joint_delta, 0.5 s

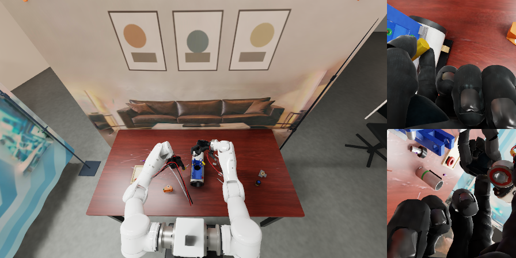R joints -39 -88 82 -41 -20 -27 68, 514 6 271, -81 57 -16, -56 -66 50, 23, tips -52 -137 167, -24 -165 159, -30 -151 102, -14 -149 95, -3 -130 70. L joints 45 -65 -52 -74 33 44 -89, 445 75 186, -49 -81 -32, 25 22 -94, 11, tips -17 144 197, -5 154 184, -1 133 118, 2 131 100, 14 126 83. Camera -71 -30 1282, 63 4 -77, 4 -100 -2

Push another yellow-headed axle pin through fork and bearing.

R500500500500500500500492t500500500l500500500 L441493563561403509533492t500500500i500500500r500500500l500500500
